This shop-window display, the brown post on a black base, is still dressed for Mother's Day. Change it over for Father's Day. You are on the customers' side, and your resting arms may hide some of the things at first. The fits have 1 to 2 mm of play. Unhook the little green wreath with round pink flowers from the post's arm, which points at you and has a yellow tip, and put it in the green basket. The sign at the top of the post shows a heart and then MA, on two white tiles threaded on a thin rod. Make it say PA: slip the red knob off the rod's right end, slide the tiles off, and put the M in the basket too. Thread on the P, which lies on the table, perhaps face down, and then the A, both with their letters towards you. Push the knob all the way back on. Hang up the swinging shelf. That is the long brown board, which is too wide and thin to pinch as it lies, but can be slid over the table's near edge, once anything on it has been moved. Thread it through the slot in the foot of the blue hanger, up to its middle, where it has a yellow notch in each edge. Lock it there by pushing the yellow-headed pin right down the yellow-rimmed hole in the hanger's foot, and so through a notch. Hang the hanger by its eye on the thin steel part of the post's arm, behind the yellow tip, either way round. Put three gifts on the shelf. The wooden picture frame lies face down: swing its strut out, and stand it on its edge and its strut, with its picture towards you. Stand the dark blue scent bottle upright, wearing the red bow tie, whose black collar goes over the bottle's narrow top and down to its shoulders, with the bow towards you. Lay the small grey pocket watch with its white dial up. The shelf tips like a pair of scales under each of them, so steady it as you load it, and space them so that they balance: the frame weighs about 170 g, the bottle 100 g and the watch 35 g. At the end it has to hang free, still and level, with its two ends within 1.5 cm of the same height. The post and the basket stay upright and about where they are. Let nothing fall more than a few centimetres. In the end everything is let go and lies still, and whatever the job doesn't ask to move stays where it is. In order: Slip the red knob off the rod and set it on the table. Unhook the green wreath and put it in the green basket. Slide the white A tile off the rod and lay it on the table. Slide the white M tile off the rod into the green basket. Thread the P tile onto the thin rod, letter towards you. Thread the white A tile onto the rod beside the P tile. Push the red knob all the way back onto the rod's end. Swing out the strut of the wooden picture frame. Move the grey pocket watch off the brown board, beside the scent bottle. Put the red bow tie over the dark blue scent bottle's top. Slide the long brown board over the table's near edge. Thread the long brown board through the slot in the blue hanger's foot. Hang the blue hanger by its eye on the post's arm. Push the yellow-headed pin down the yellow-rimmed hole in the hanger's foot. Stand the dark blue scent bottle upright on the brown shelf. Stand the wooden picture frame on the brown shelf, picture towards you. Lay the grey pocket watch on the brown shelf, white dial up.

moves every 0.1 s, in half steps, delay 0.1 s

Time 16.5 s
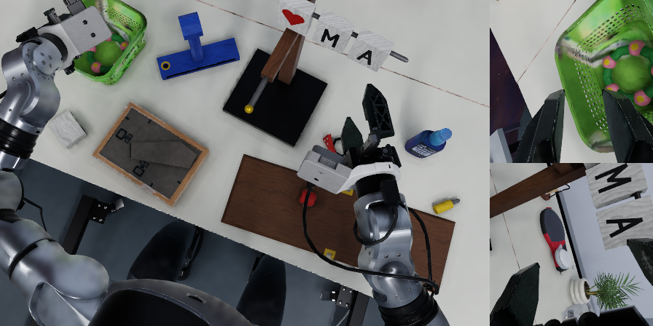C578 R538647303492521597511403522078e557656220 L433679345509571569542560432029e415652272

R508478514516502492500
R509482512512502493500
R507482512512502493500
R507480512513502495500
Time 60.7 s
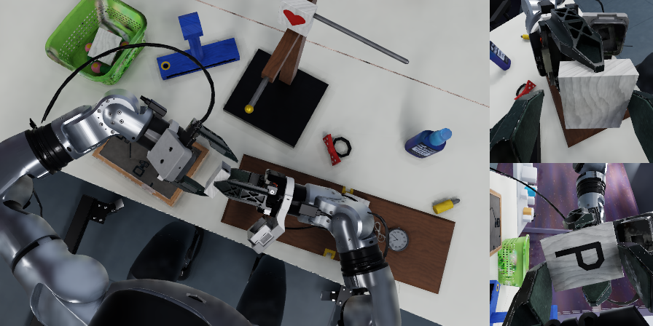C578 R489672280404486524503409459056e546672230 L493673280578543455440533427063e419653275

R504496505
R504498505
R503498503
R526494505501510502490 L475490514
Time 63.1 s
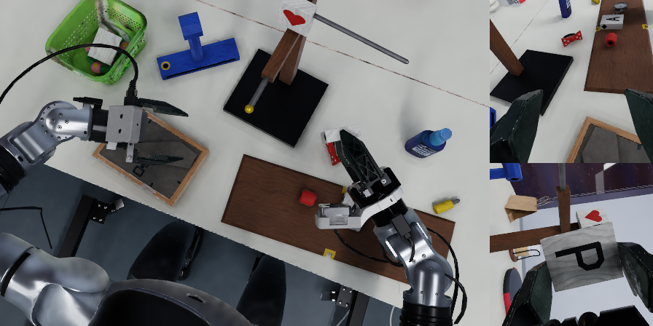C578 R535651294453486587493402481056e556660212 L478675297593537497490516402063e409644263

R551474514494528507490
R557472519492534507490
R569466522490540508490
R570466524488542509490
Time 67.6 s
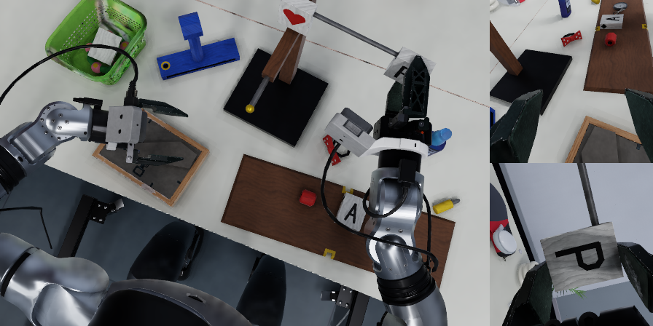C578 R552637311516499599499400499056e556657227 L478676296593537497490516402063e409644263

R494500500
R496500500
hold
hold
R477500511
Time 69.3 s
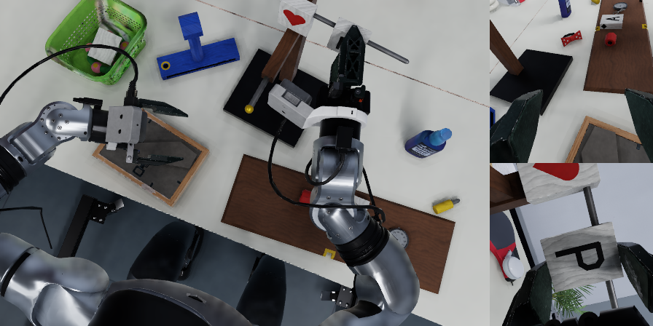C578 R533637321513499599499400499056e548658242 L478676296593537497490516402063e409644263

R490500508
R490502508499500498490
R489502511
R492502507
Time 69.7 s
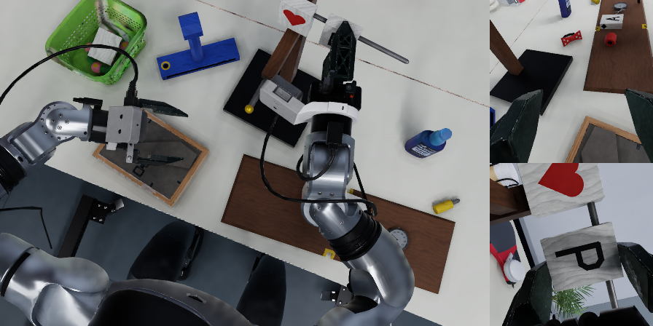C578 R530637322512499599498400499056e546657244 L478676296593537497490516402063e409644263

R498500505
R503500503
R503500503
hold
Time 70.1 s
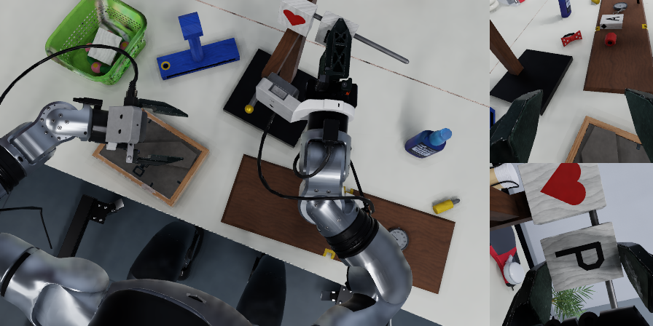C578 R530637322512499599498400499056e546657245 L478676296593537497490516402063e409644263

hold
hold
R503500501500502500520
R502500499500502500520
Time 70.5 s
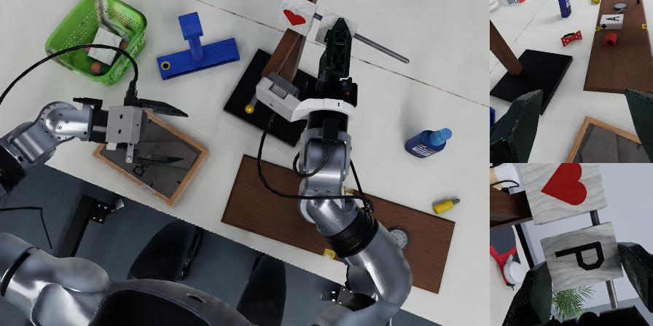C578 R530637323513499599498400499061e546657245 L478676296593537497490516402064e409644263

R502500499500500500514
hold
hold
hold
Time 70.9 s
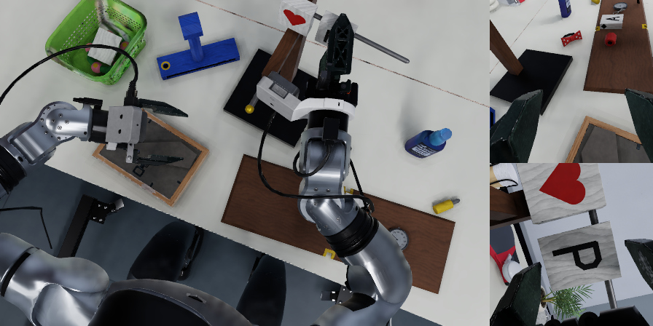C578 R530637323513498599497400499074e546657244 L478676296593537497490516402064e409644263

hold
R496504469
R494508440497500503500
R492502441
R497510454486500508500
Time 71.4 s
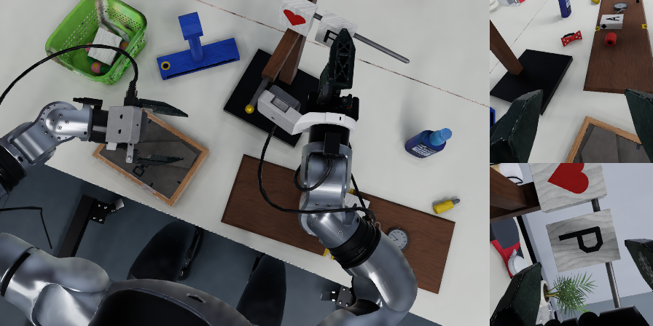C578 R530638316513500599499400500074e548658241 L478676296593537497490516402064e409644263

R509528462471498514500
R519544460461498520500
R518552463458498523500
R516554464458498523500
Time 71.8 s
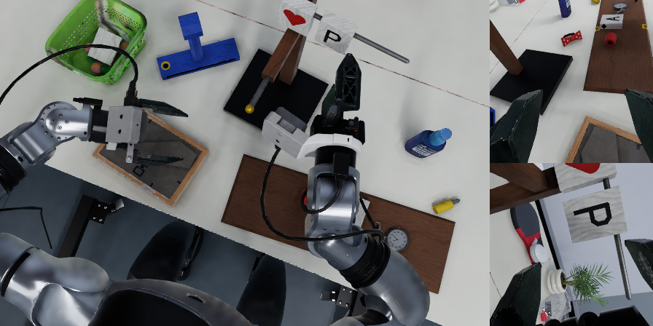C578 R532643310512517598506402516074e551657237 L478676296593537497490516402064e409644263

R516556464457498521500
R517558461457496521500
R516560459457496521500
R515562457457496521500
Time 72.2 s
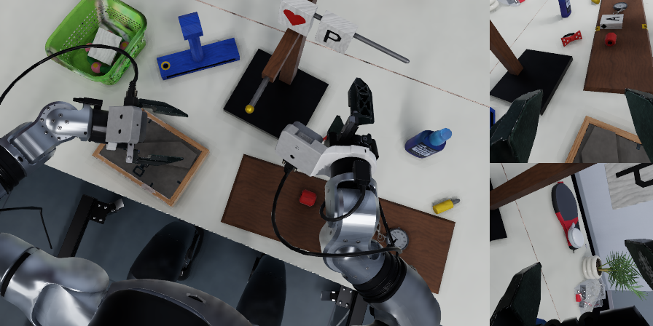C578 R536652303508542590518410540074e554656233 L478676296593537497490516402064e409644263

R515562456457496521500
R515564456457496521500
R518566454455498522500
R520568453455498522500
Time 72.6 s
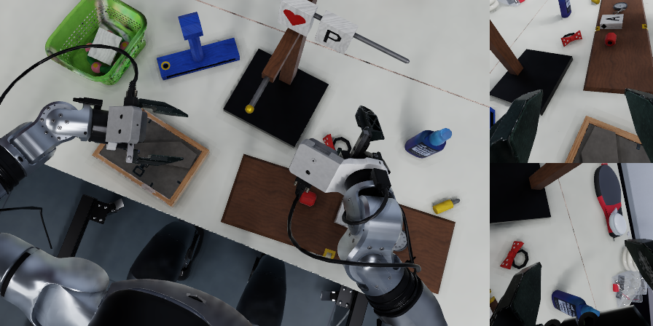C578 R539664295499567575528429564074e556656226 L478676296593537497490516402064e409644263

R520568451455498522500
R520570451458498523500
R521570449457498521500
R514546464472498515500
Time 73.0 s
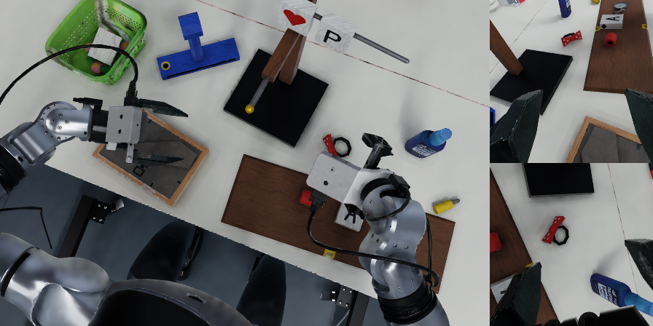C578 R542675287491581557534449578074e557657222 L478676296593537497490516402064e409644263

R515544466472498515500
R516554459468498517500e505488481
R517546466471500514500e506482483
R513548463471498514500
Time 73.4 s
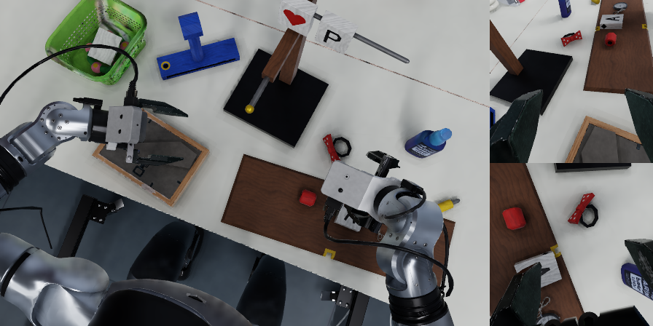C578 R546684280483590541538468587074e557656219 L478676296593537497490516402064e409644263

R510548464472498515500
R515550462472498515500
R509532475480500510500
R506528478482500509500e503488497
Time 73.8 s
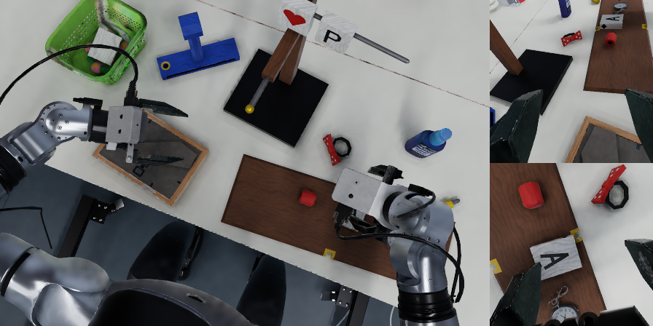C578 R548690276477593529538481590074e558655218 L478676296593537497490516402064e409644263

R504526477484500508500e504486499
R506528476482500509500
R505524481487500510500
R506520483488500507500
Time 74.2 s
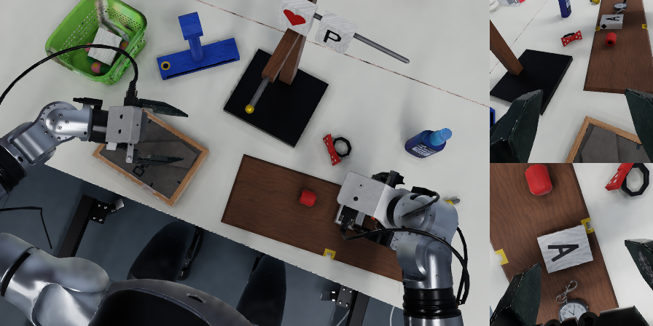C578 R549694273473594521539491592074e558654218 L478676296593537497490516402064e409644263

R502516484490500506500
R502518484488500507500
R502518484488500509500e503488501
R503516486490500506500e503484501
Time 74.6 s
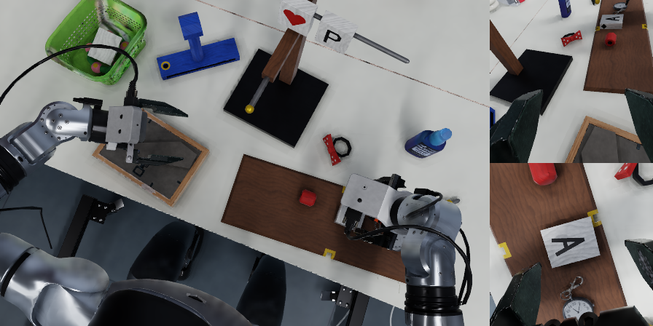C578 R550696271471594517538495592074e558654218 L478676296593537497490516402064e409644263

R500510489493502505500
R497510493495502504500
R500504494
R500502496
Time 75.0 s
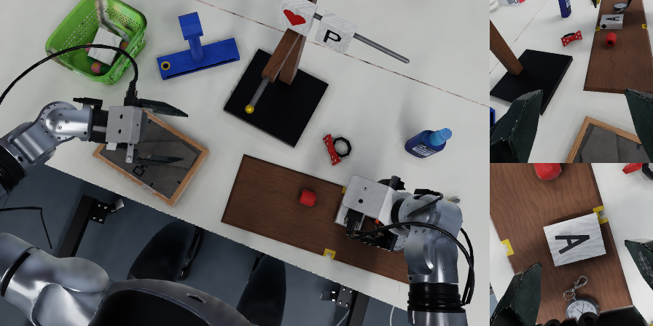C578 R550697270470594514538499593074e558653218 L478676296593537497490516402064e409644263

R500502496
R500502496
hold
hold
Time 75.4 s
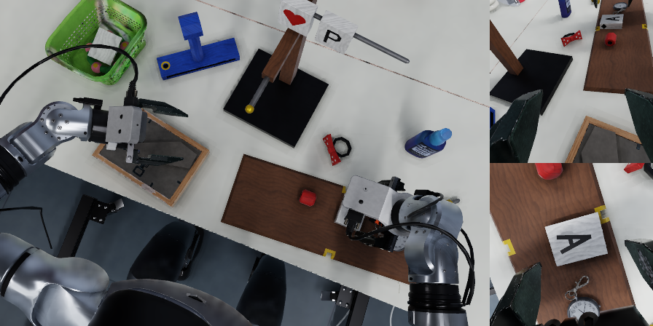C578 R550697270469594514538499592074e558652218 L478676296593537497490516402064e409644263

hold
hold
R494516502
R491528504
R489534504
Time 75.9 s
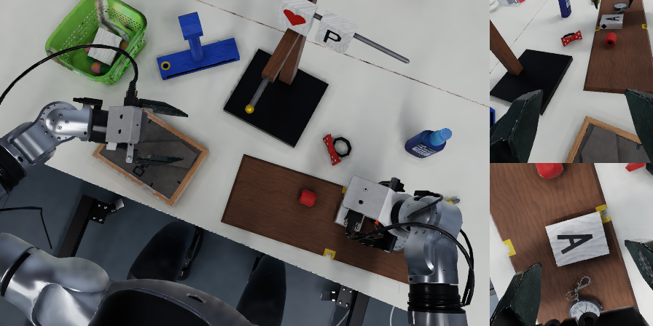C578 R549700270468594513539500592074e558653218 L478676296593537497490516402064e409644263

R493528503
R494524502
R496520501501498497500
R495518504
